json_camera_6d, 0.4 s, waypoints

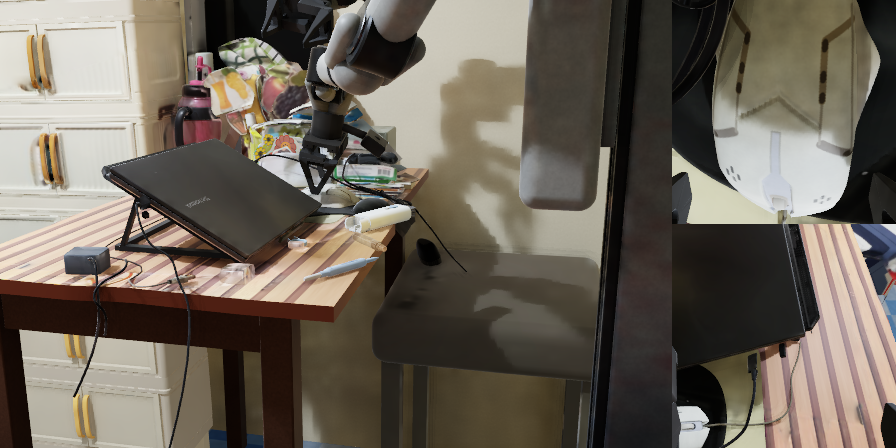R -93 -346 1417, -44 69 -57, -89 -30 34, 84. L -29 -80 1396, -13 89 44, -19 42 -89, 75. Camera 307, -1 -97 -24
{"right": {"position": [-0.093, -0.346, 1.417], "rotation": [-0.064, -0.656, -0.752, -0.893, -0.298, 0.336], "gripper": 0.084}, "left": {"position": [-0.029, -0.080, 1.396], "rotation": [0.973, 0.202, -0.110, -0.187, 0.416, -0.890], "gripper": 0.075}}

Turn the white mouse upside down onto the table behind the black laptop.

{"right": {"position": [-0.093, -0.346, 1.416], "rotation": [-0.063, -0.655, -0.753, -0.891, -0.302, 0.338], "gripper": 0.084}, "left": {"position": [-0.031, -0.062, 1.407], "rotation": [0.974, 0.196, -0.116, -0.189, 0.408, -0.893], "gripper": 0.075}}
